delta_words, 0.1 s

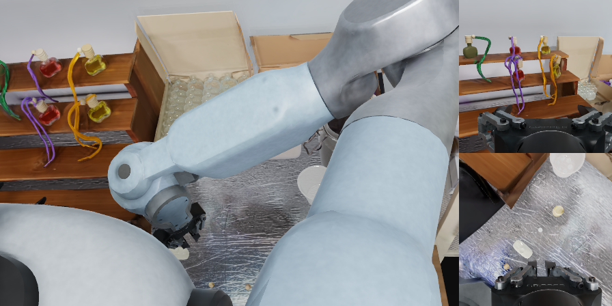R -205 779 310, -5 100 8, 81 -1 59, 14. L -490 653 381, 38 26 89, 92 -3 -38, 104. Camera 840, -14 83 54, 99 17 0

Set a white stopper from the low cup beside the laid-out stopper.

R left 23 up 3 away 59 tipaway 6 ccw 1 tipleft 3 close 1
